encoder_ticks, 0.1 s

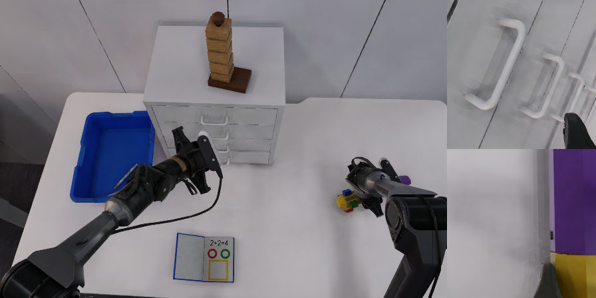R joints 1 117 -58 -48 34 112, 357 -388 28, 14 -37 -92, -94 -34 0, 44. L joints -29 88 -59 -6 15 50, 382 85 266, 65 -40 -65, -76 -40 -51, 24. Camera 1 7 1014, 46 4 -89, 2 -100 -4
2059,3383,1393,1503,2435,3318,44,1713,3054,1373,1983,2221,2614,24

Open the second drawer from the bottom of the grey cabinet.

2059,3383,1394,1502,2435,3319,0,1697,3148,1501,1958,1936,2870,24
